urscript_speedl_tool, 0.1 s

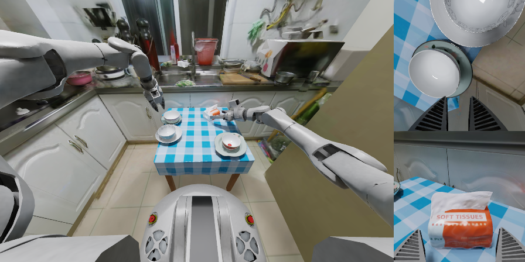R 159 477 716, -55 47 69, 78 0 62, 118. L -252 400 668, -2 93 35, -85 18 -50, 35. Base. Head 0 42. Camera 535, 0 67 74, 100 -1 0

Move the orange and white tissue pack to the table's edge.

speedl(in_tool([-0.008, -0.001, 0.099, 0.00, 0.00, 0.00]), a=5) # right
rq_move(1) # right
speedl(in_tool([0.000, 0.000, 0.000, 0.00, 0.00, 0.00]), a=5) # left
rq_move(178) # left
set_base([0.000, 0.000, 0.00])
set_head([0.00, 0.00])
